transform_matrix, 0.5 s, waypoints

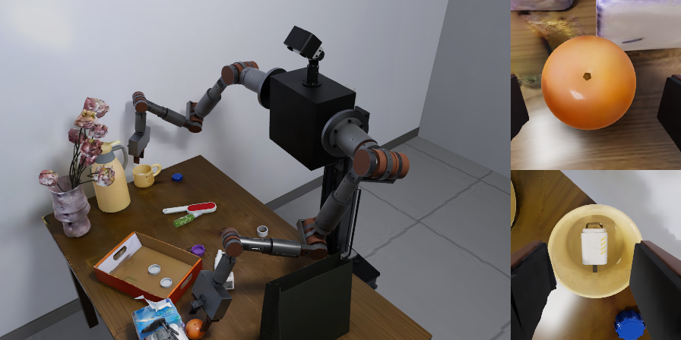R 588 -618 145, 14 -14 -98, -69 -72 0, 41. L 724 301 62, 51 2 -86, 2 -100 0, 72. Base. Head 0 50. Camera 1065 1203 1307, -44 -70 -56, -85 53 0
right matrix: 0.711 -0.689 0.143 0.588 -0.675 -0.725 -0.135 -0.618 0.197 0.000 -0.980 0.145; gripper: 0.041
left matrix: 0.863 0.023 0.505 0.724 0.018 -1.000 0.016 0.301 0.505 -0.004 -0.863 0.062; gripper: 0.072
base: 0.000 0.000 0.000
head: 0.000 0.871

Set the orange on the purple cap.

left matrix: 0.863 0.024 0.504 0.741 0.019 -1.000 0.015 0.301 0.505 -0.004 -0.863 0.032
head: 0.000 0.870
